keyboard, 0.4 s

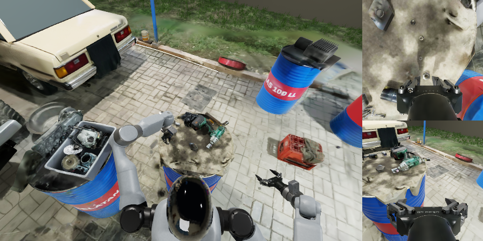R 521 1015 388, -24 57 78, 95 -3 31, 102. L -93 1151 677, 0 100 -1, -69 0 -73, 32. Camera 1173, 1 79 62, 100 -1 0

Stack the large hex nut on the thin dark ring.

L> f6 x1
